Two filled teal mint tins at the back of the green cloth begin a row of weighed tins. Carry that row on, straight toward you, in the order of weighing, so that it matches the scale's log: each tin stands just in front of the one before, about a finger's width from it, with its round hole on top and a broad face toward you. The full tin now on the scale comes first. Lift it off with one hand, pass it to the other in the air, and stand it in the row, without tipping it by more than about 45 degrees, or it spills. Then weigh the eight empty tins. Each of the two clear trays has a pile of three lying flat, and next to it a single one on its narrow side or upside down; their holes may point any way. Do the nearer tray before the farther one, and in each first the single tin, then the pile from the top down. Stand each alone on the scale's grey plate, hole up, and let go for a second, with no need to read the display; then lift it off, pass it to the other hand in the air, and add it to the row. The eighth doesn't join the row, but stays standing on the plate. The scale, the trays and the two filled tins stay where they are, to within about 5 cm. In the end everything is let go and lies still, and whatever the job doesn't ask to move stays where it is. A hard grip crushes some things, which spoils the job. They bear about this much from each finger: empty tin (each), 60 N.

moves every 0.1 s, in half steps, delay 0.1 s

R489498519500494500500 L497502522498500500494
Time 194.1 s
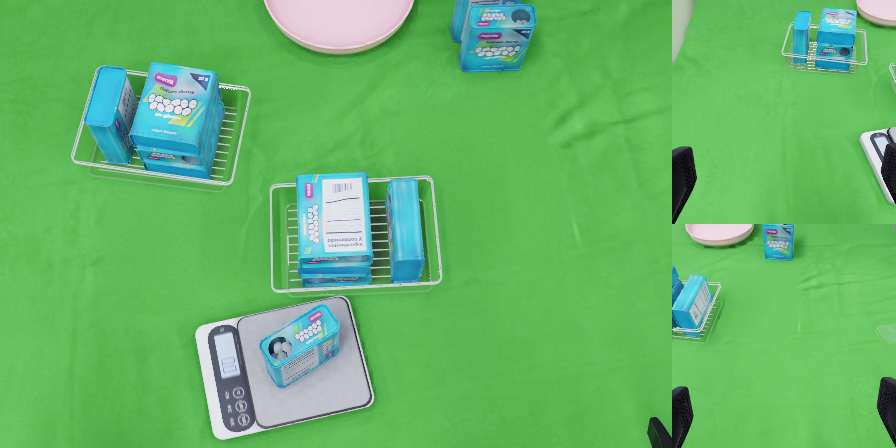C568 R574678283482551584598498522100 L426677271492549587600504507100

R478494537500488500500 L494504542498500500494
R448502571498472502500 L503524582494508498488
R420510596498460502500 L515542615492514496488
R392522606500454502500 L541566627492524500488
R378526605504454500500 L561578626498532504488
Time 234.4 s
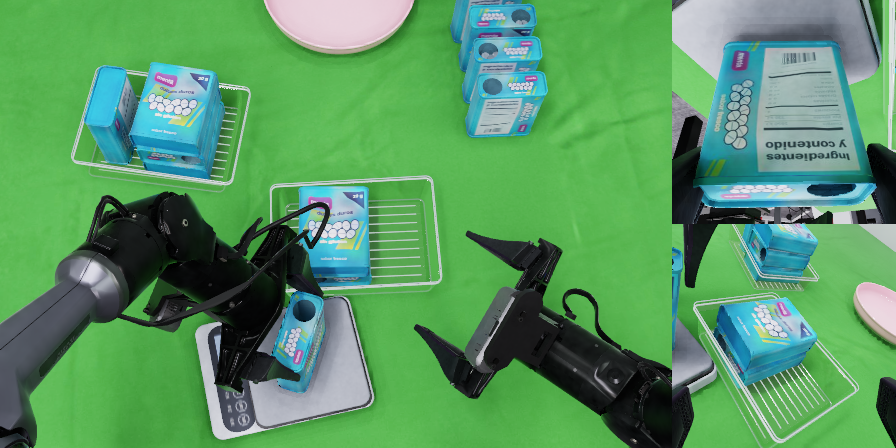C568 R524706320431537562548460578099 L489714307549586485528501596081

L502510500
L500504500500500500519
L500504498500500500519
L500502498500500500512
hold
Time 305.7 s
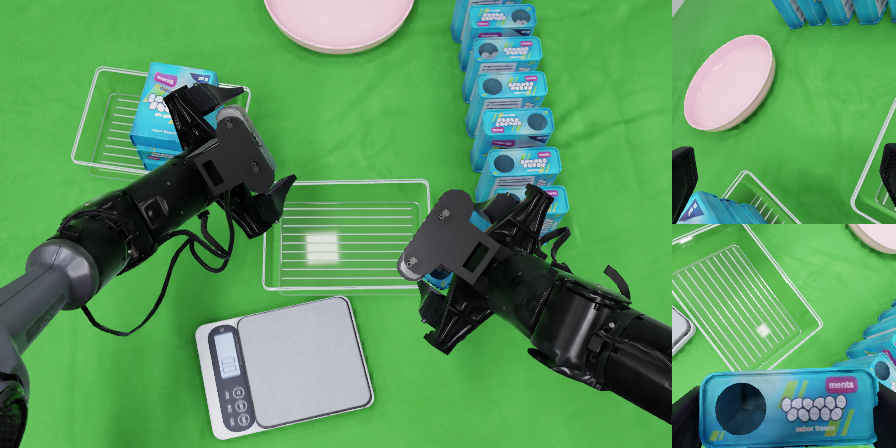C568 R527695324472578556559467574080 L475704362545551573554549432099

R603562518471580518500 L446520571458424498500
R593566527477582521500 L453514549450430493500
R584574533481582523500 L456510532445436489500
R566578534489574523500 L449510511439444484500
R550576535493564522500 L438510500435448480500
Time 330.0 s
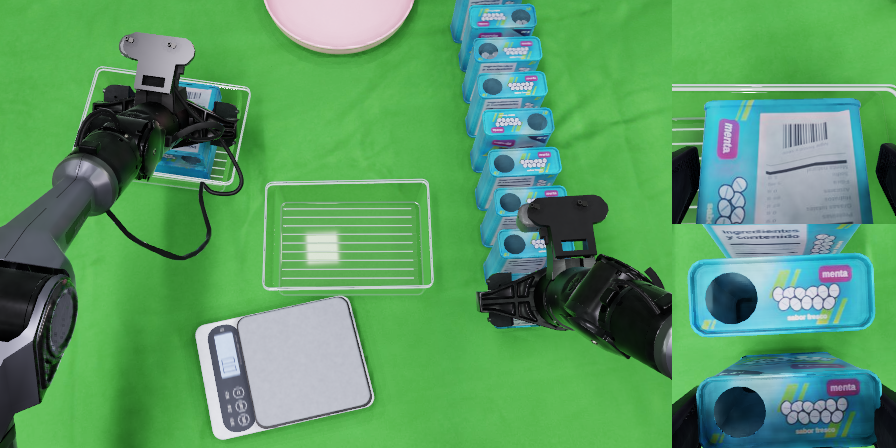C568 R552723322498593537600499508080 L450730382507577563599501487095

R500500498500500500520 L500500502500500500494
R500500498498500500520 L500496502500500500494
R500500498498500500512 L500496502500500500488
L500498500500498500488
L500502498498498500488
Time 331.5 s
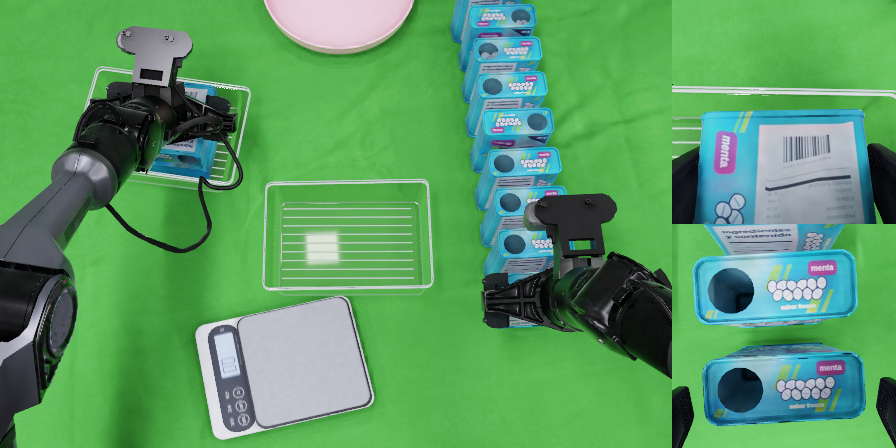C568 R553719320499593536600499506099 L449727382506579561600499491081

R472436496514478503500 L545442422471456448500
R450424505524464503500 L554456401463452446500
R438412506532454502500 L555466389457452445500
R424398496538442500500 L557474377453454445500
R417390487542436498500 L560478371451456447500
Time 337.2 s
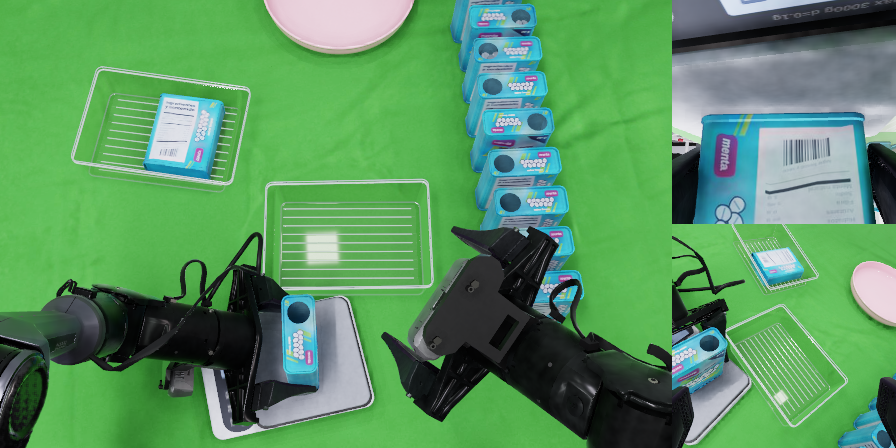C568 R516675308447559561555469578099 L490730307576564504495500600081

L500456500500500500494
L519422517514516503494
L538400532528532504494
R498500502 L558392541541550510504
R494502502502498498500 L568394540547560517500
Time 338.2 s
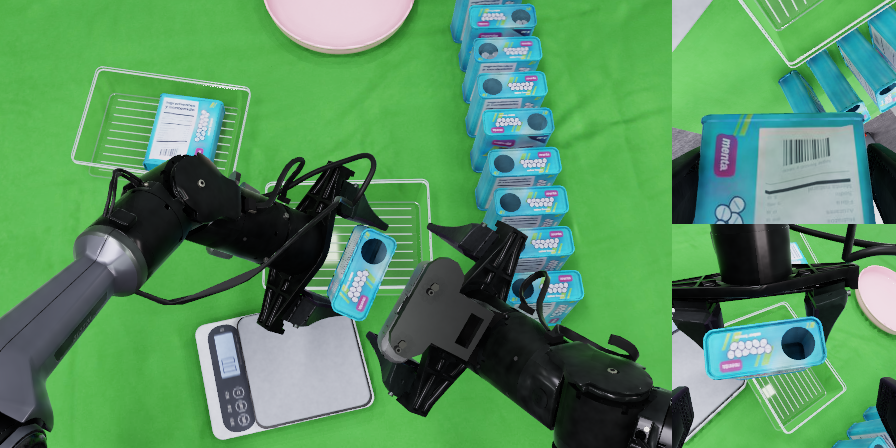C568 R512679310449561560547461579099 L504700321565576501542463583081

R488504501504496498500 L508490504506504504500
R492502502 L504500498
R494502500 L504498500
R496502500 L504498500
R496502500 L504498500
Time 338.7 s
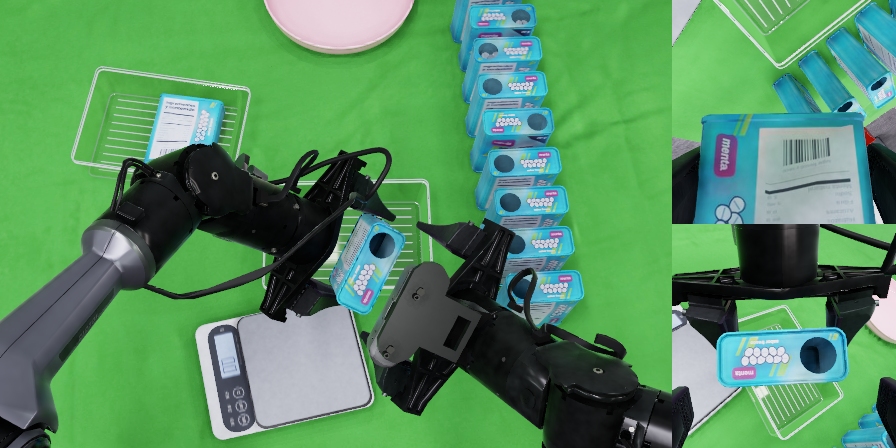C568 R510679311448561560544458579099 L505698322563578503545460580081

R496502500 L504500498
hold
hold
hold
hold
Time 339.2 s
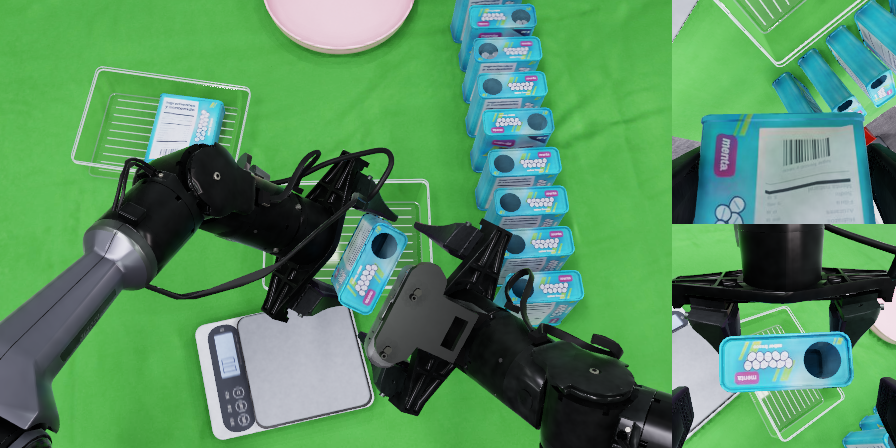C568 R510679311448561560544458580099 L506698322563578503546460580081

hold
R494506508500498500500
R485514515
R479522525
R478526533
R480526531
R482522527
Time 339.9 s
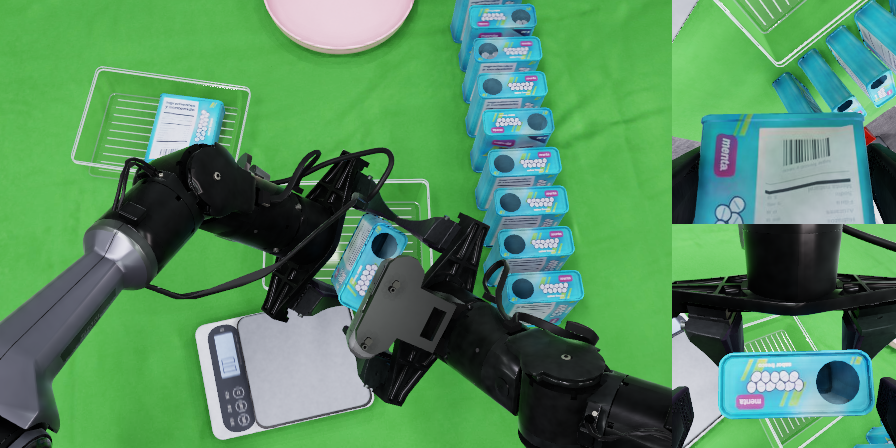C568 R506683314447561559542458581099 L506698322563578503546460580081

R491512520
R497502514
R502498508500502500494
R504498506500502500494
R506500504500502500488
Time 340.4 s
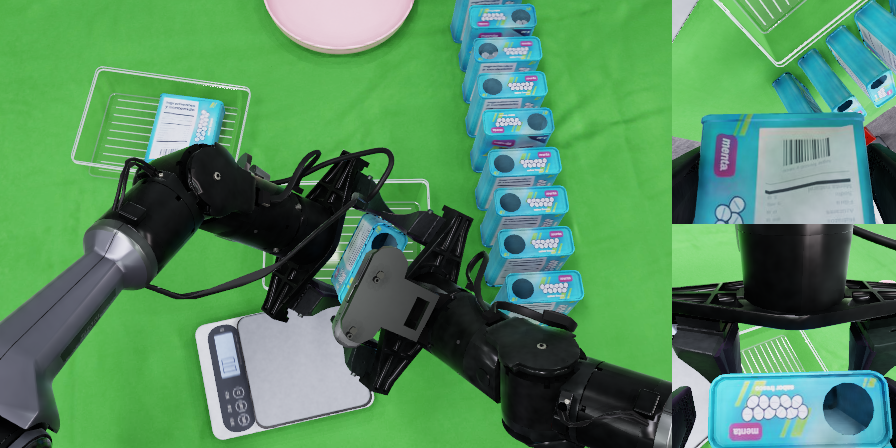C568 R503685316447560559542458581095 L506698322563578503546460580081

R506500504500502500488
R504500504500500500488
R502500502500500500488
R502500500500500500491 L500498502500500500519
R502500500500500500494 L500496502502500500519
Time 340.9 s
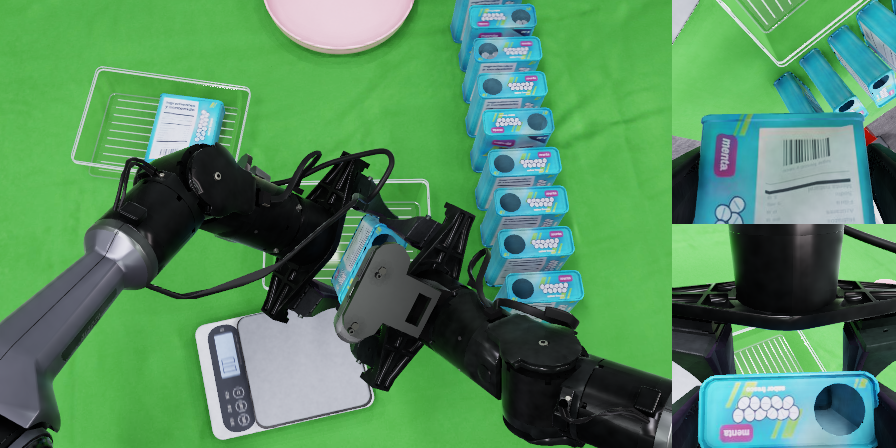C568 R504685317447560560543458580081 L506698322563578502546461580084

R502500500500500500494 L486482501500500500512
R502500498500500500504 L472470498
R506504498498502500500 L456448497
R510508499496504500500 L442436499
R535526492484518505500 L420476525517510519500
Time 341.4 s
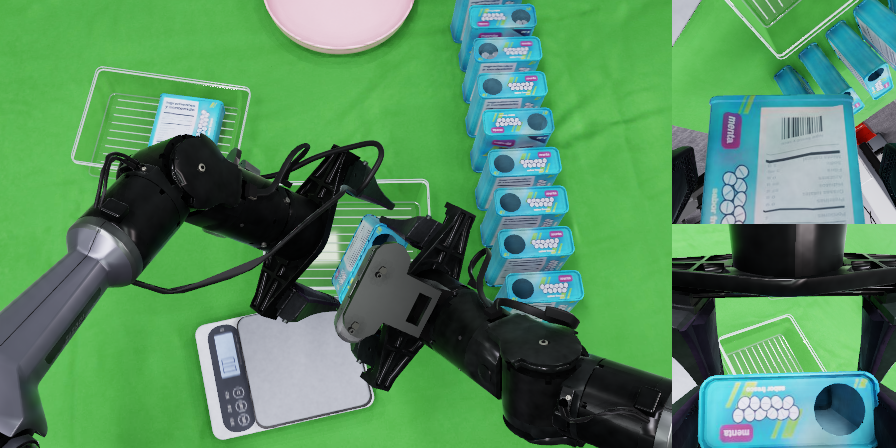C568 R504686317447561559543459580080 L502693321563577501546461580099

R557542485473530508500 L403522550530522538500
R586566467457544512500 L387554578539534552500
R605580452447554513500 L378566591543542559500
R616594437441560509500 L378568603541550558500
R618600427440564506500 L381564609541556556500
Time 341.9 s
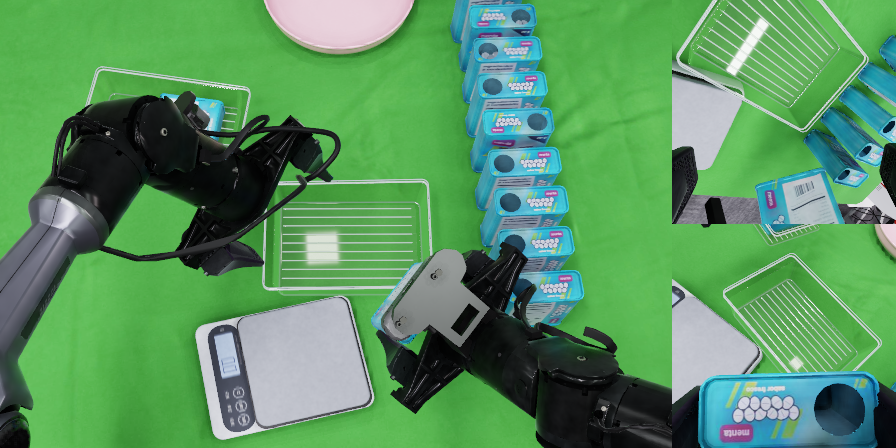C568 R517697310456571555563481575080 L483697334543590510569461561099

R623592451450570501500 L391568618539560550495
R626584475458576496500 L401574620539562548495
R624564509476580495500 L411584623537558544500
R621550529488582495500 L415590625540556542500
R600538536498570496500 L417584613536552542500
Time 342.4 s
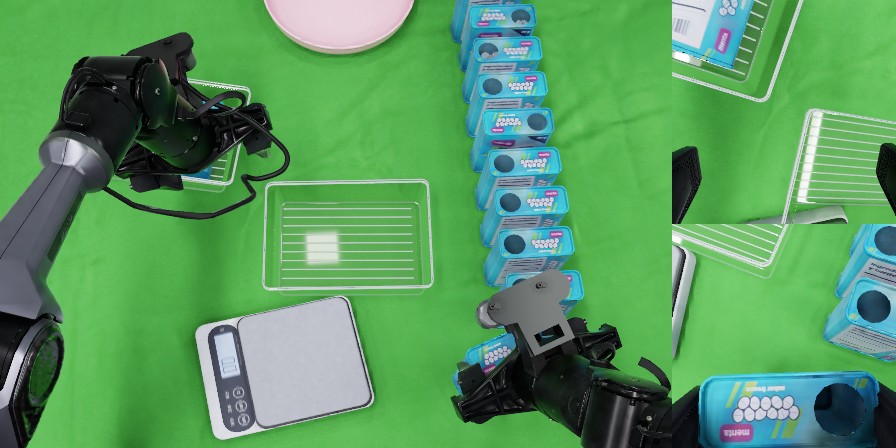C568 R540713303480586547593500538080 L463714356519596520596477518095

R584534535502556494500 L420576600532548542500
R555526521502534494500 L432552574524538535500
R531520512502516494500 L445532557518528527500
R516514503500506496500 L464512536513516517500
R508510500 L479502523510508509500
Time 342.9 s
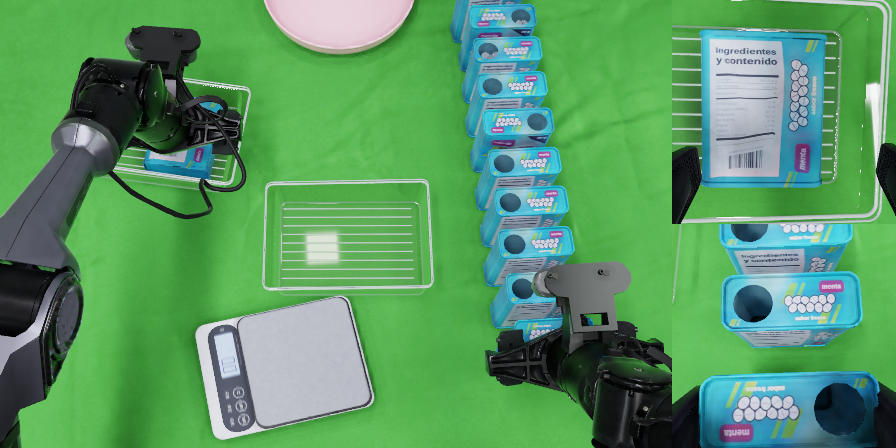C568 R552718309496586551600499509080 L451728370506595530599497489095

R506508498 L487498515508504504500
R506506498 L491496512506504502500
R506506498 L491498510506502502500
R506506498 L491498510
R506504498 L494498508
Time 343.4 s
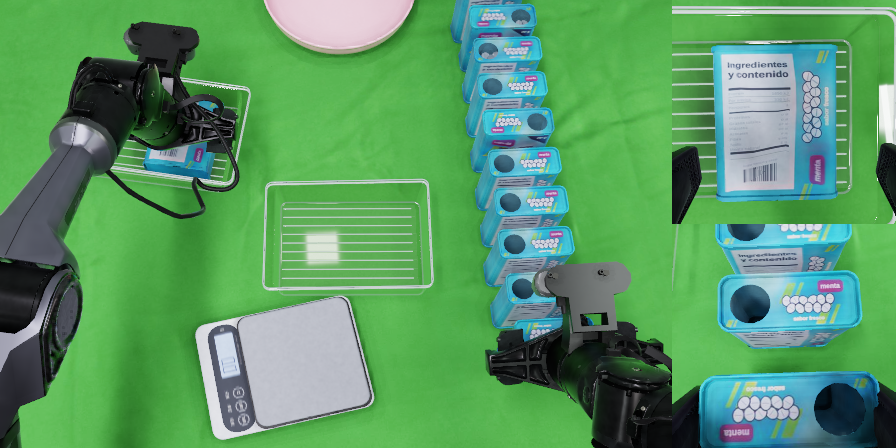C568 R552718309496586551600499508080 L450728372505594532599500486095

R504502500 L494500504
R504502500 L496502500
hold
hold
hold
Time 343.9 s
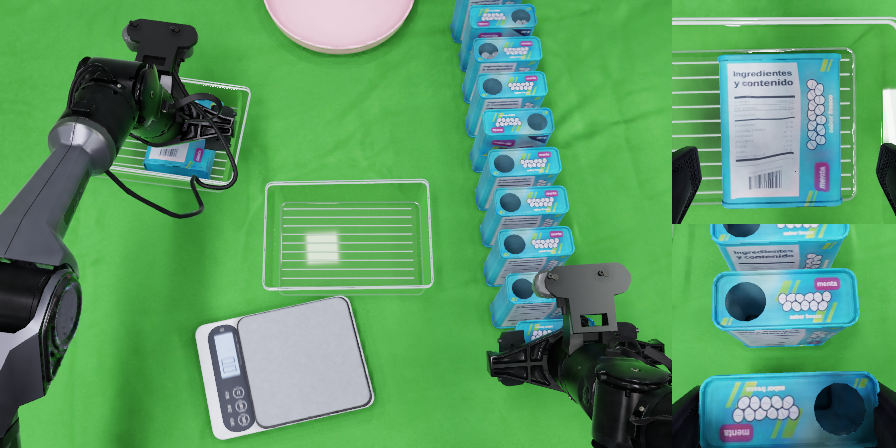C568 R553719309497586551600498508080 L449728373504594534599500486095

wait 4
R500504502 L498516508
R498510504 L493532514498500502500
R498514504502498500500 L495550522
R496514506 L498558526
R496514506 L503544524
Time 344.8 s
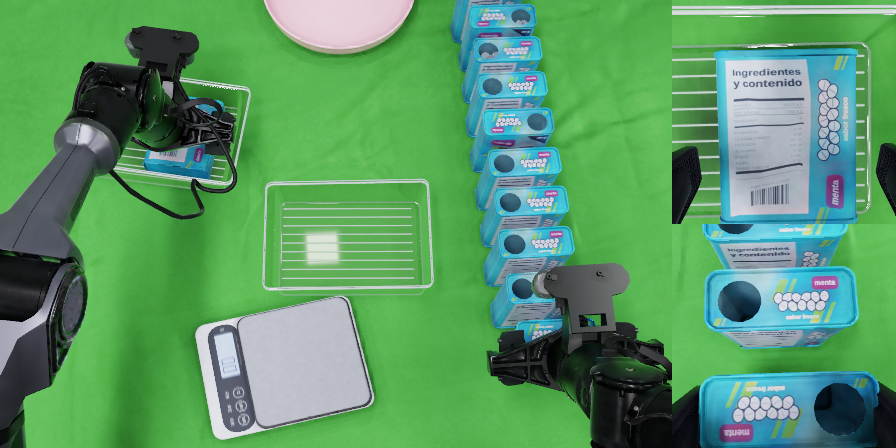C568 R553720309498586551600497508080 L448734374504595532599501486095

R496514506504500502500 L503528520
R496512504 L503508514
R496512504 L503498512
R494506502 L502494508
R494502502 L502496508
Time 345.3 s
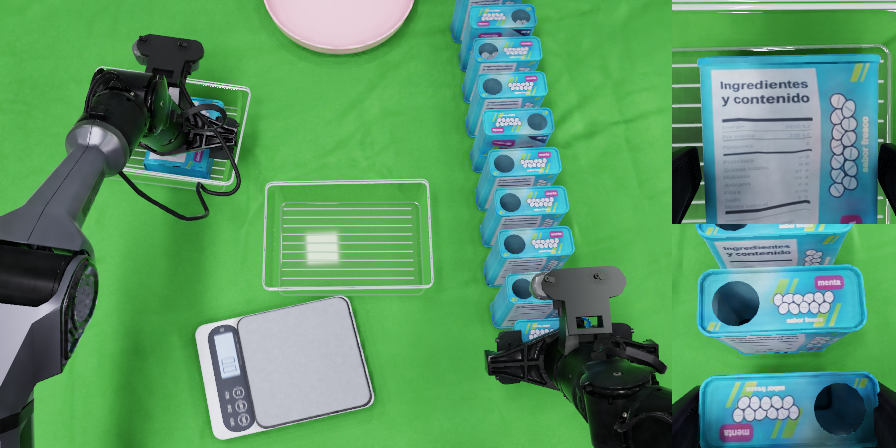C568 R553723310498585553600498508080 L448740376503595532599501486095

R496502498500498500520 L502496506504500498494
R496502496498498500520 L502496506502500500494
R496502498498498500512 L502496504502500500488
R498502498 L502498502500498500488
L500500500500498500488
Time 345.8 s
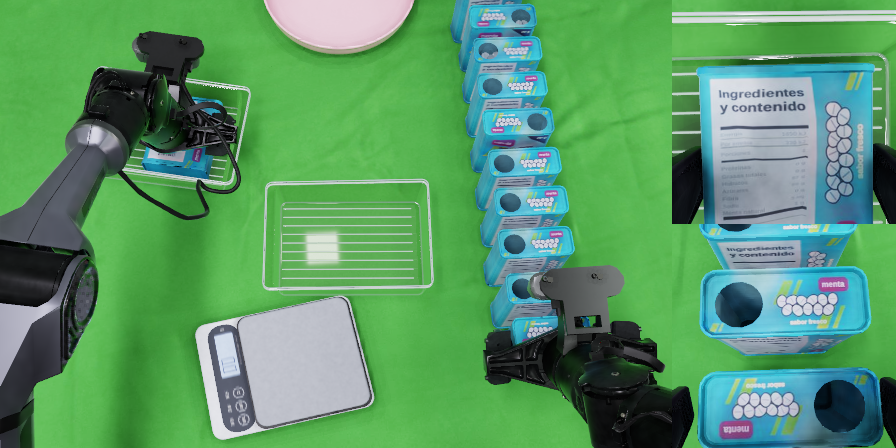C568 R553723310497585553600498508099 L448739377504594533599501485083

L500500500500498500491
L500500500500498500494
L500500500500500500494
R500492496 L498478498500500500504
R501482490 L500458498
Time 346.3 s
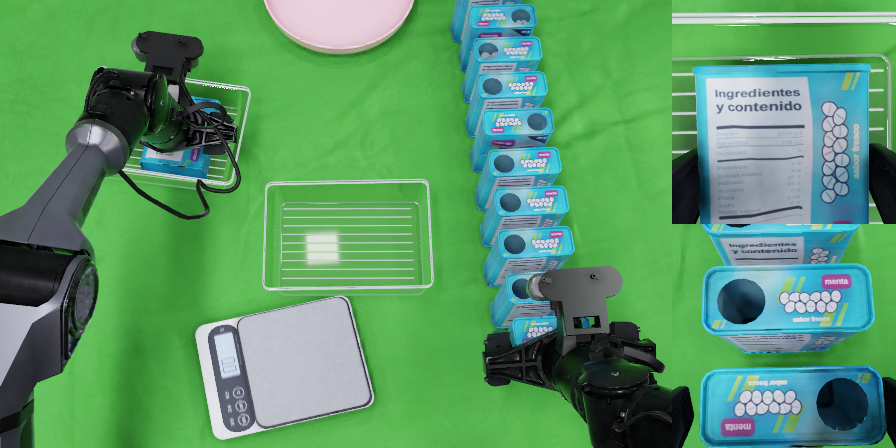C568 R552724310497585552600498509099 L448739377503594533599502486081

R501472486 L502428498
R503464484 L504404498
R503456482 L545396487516508497500
R501452480 L586400475528514494500
R493454486498498500500 L625412455543524490500
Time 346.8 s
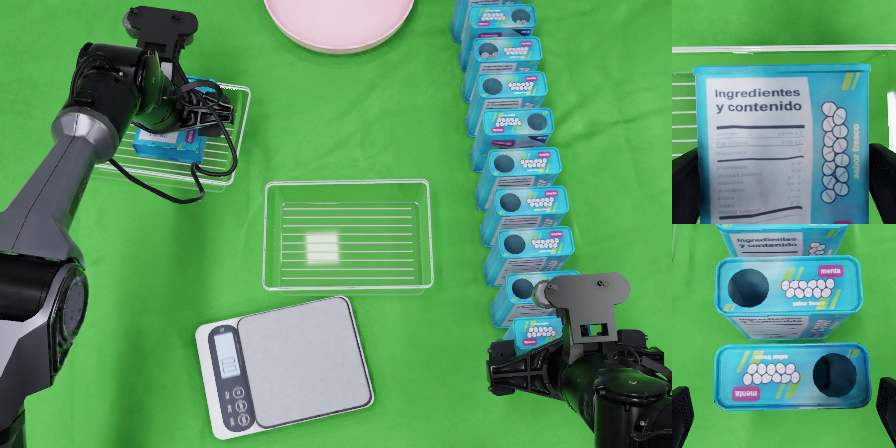C568 R552719306496585552600499509099 L450725376504593537599502485081

R486458493494496502500 L647422444553530487500
R472452498492492506500 L642432430561536486500
R462446502490490507500 L635436424563538482500
R439424510485480513500 L621438411563542478500
R421406515481470519500 L612438402564544476500
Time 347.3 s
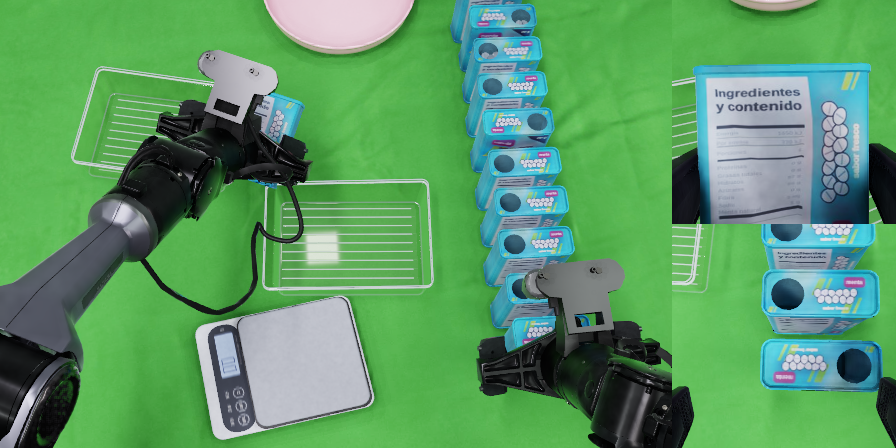C568 R547709305491588547599503515099 L476713363523574564593503464081

R400392530479458525494 L605432388562546470500
R388390538478448529494 L599426376560546465500
R385402555480440533488 L581422377554542463500
R384412567482436539488 L565418380550538465500
R396430574487440545488 L544430404538528472500
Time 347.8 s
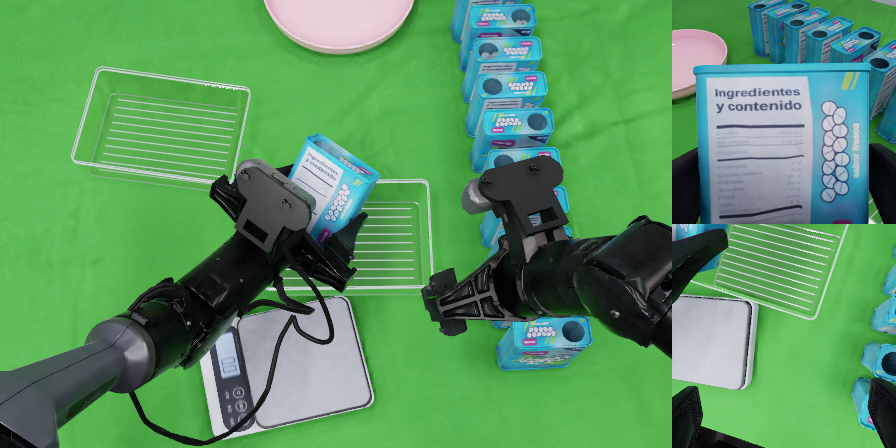C568 R526689315463589527588525541087 L495702340555539574579503439081

R408440573493446550488 L530444426527522480500
R433450554499460544488 L517464457517512487500
R454456537506470534488 L507480478510506493500
R475468517505482520489 L505488488506504496500
R488480505503492510494 L502492492
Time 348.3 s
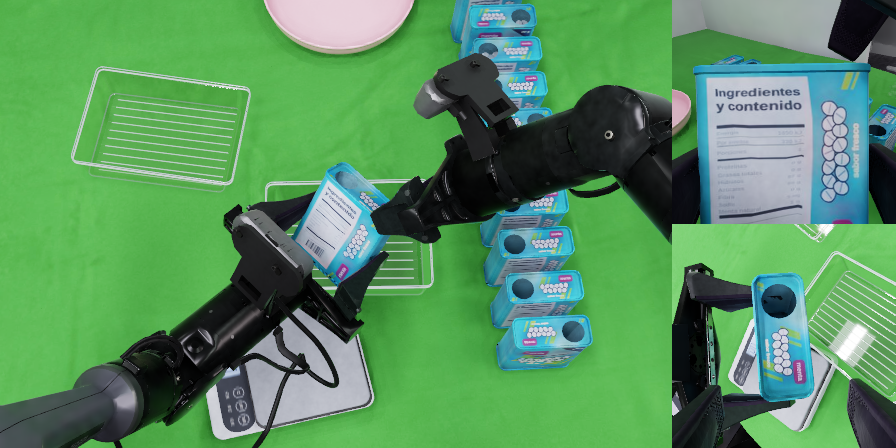C568 R511680328434575508562548563064 L500694330567521571572504431081

R496488500 L502494492
R498490498 L500494492
R500492498 L500496494
R500492498 L502496496
R500492500 L502496498
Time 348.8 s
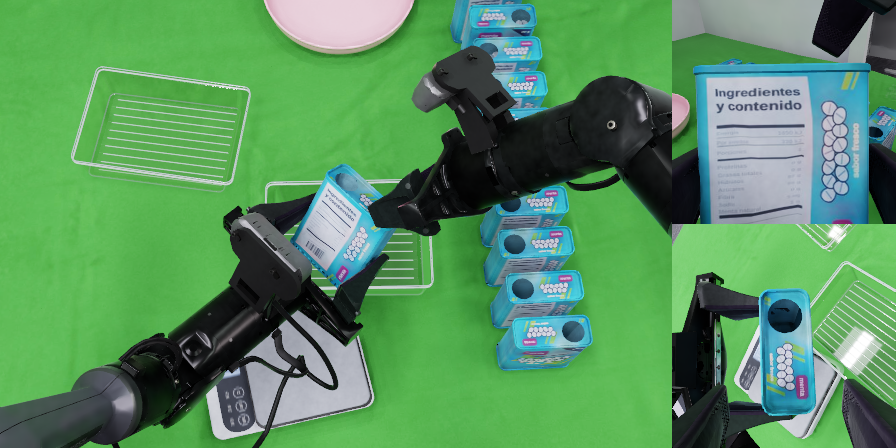C568 R510679328432573508559549564060 L500694329567520571572504431081

R500492500
R500494500
hold
hold
hold
hold
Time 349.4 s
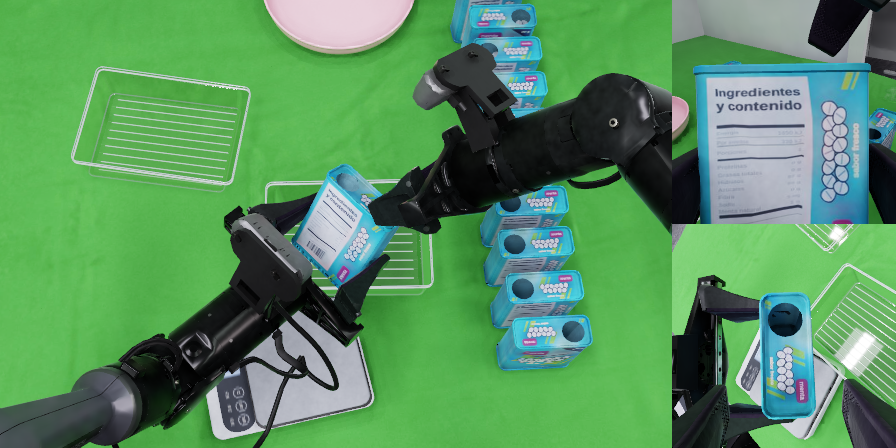C568 R510678329432572508559549564060 L500693329568520571572504430081

hold
R488510503
R476522505
R462536506
R453550509
R455552507
R460552506
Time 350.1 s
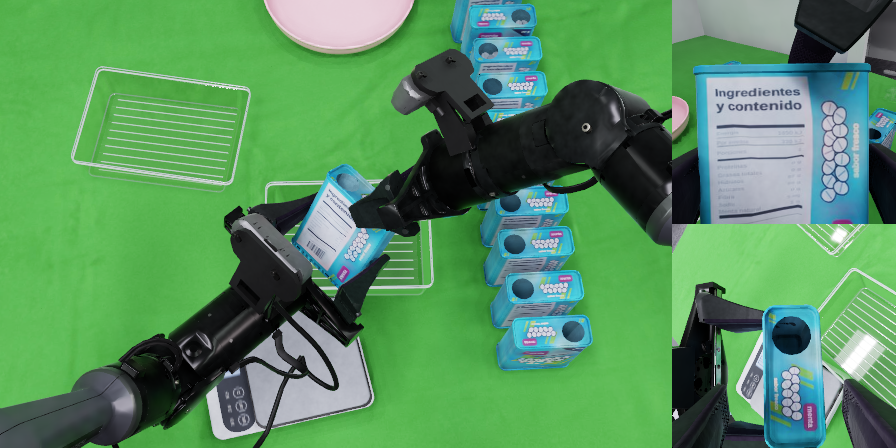C568 R505682329431572508558549565060 L500693329568520571572504430081

R474538502
R486526501
R494516502
R496514500
R496514500498500500494
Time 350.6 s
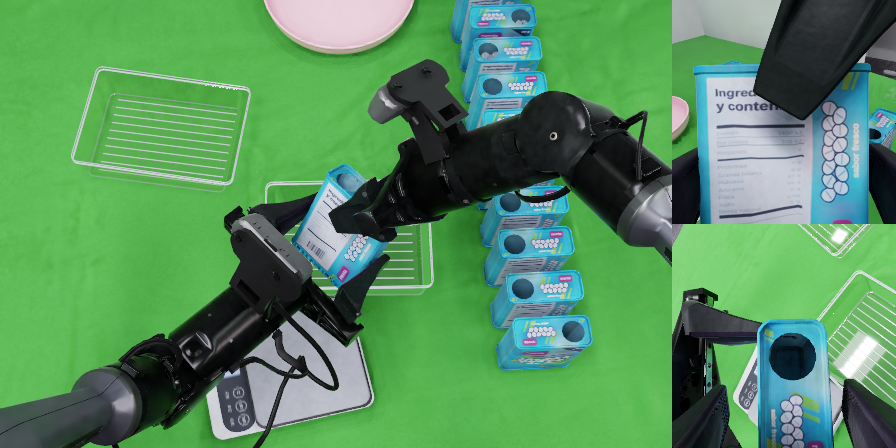C568 R501686330431572508559549565060 L500693329568520571572504430081

R498512500498500500494
R498508500498500500488
R500504500500500500488
R500502500500500500488
R500500500500500500488
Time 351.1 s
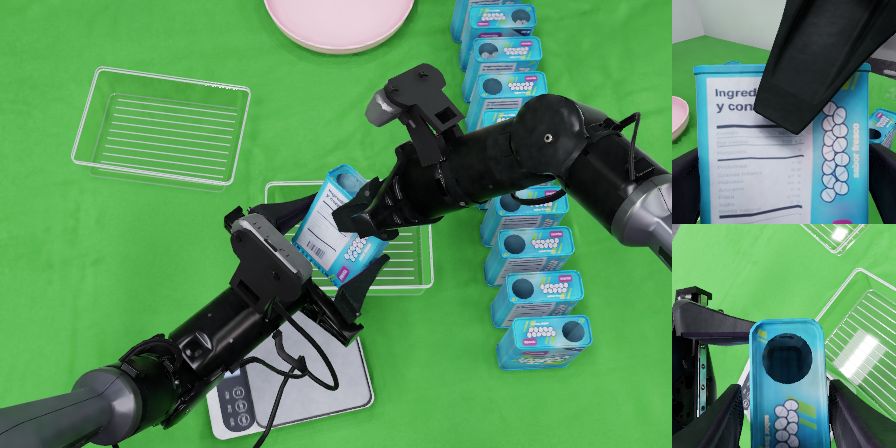C568 R501687330431572507559549564043 L500693329568520571572504430081

R500500500500500500488
R500500500500500500489
R500500500500500500491 L500500500500498500519
R500500500500500500494 L500500500500498500519
R500500500500500500494 L485496485500500500512
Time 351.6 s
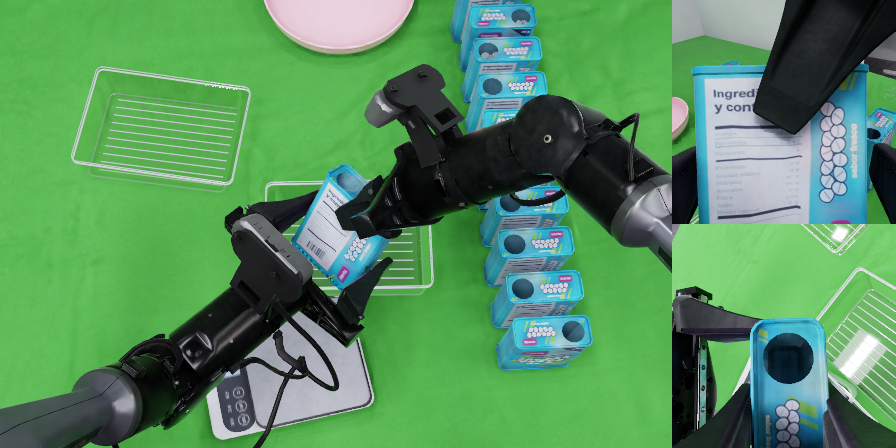C568 R501687330431572507559550564033 L501693329568520571571505430092

R500498500500500500504 L468492472
R496508494506496494500 L445490455498498502500
R491516487511494491500 L429490446496496504500
R490536461525480477500 L395504452487484519500
R492550439536470466500 L364524462478470533500
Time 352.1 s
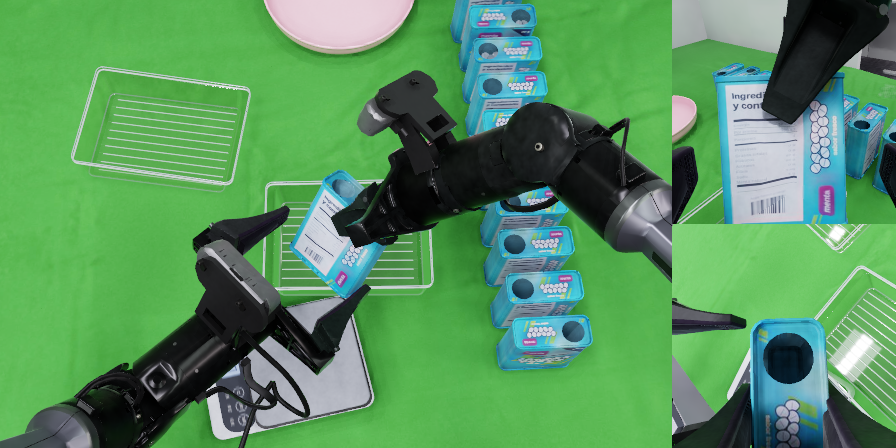C568 R500690328433574508558545567033 L492689321567520572572507431099

R487574415542456458500 L344546469465456542500
R484588403545446457500 L335558470456450541500
R459586417546446469500 L348548467448448533500
R433578438545450481500 L362534462445448521500
R434562472532468496500 L402498462452456505500
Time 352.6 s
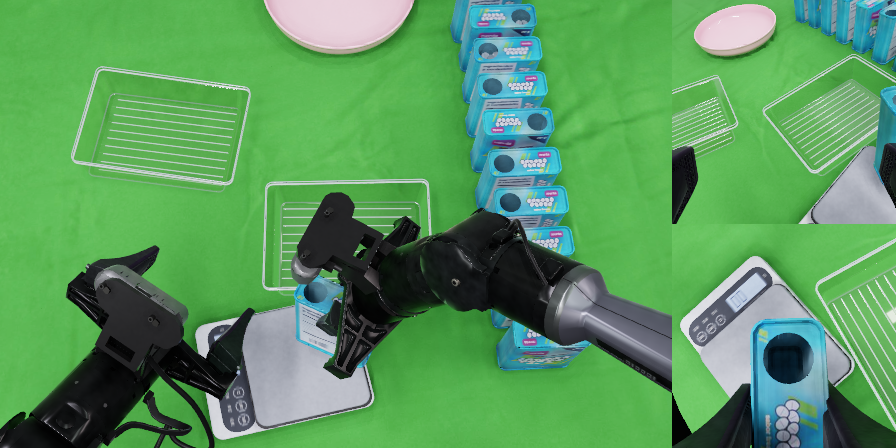C568 R495707310452587510537510592033 L462694314537550579586514451099

R448554491522482501500 L436464466458464494500
R474540502512494505500 L462460468471476490500
R488532505506498502500 L476468467477486491500
R494516504 L485488477484492495500
R496506502 L493498488490496497500
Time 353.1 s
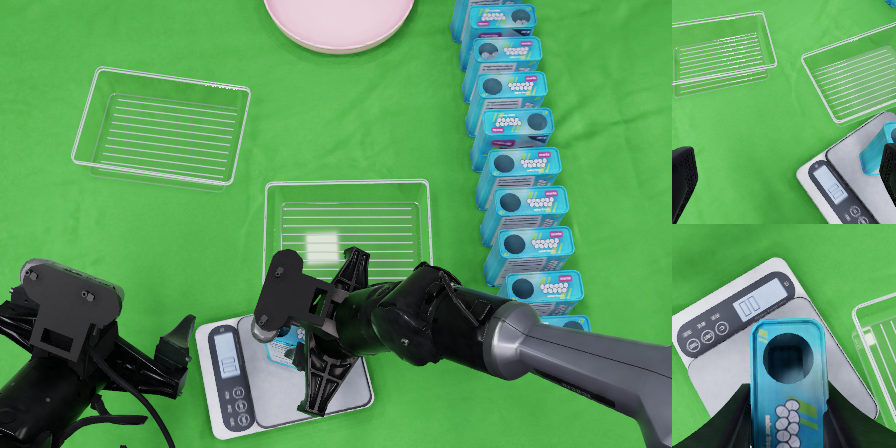C568 R487717308451586515526499596033 L451688307523566572594504467099

R500506500500500500527 L498502496494496498500
R500506500500500500527
R500504500500500500517
hold
hold
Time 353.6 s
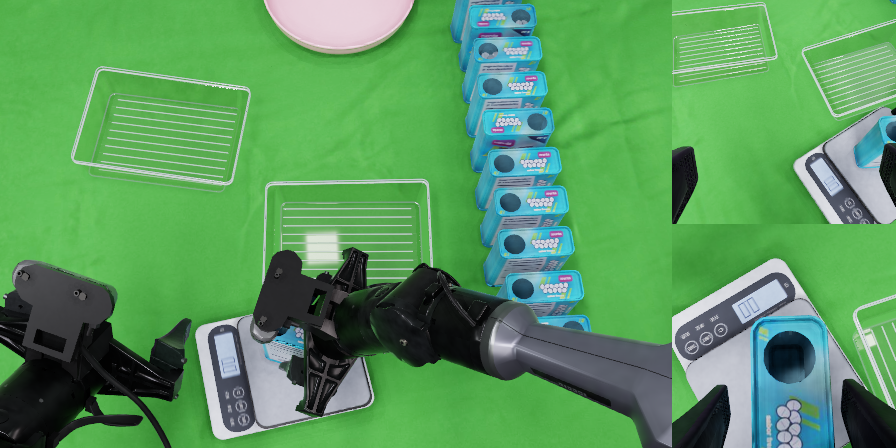C568 R487717308451586515526499596059 L450687306522567571595501469099

hold
hold
hold
R510484497
R518468493
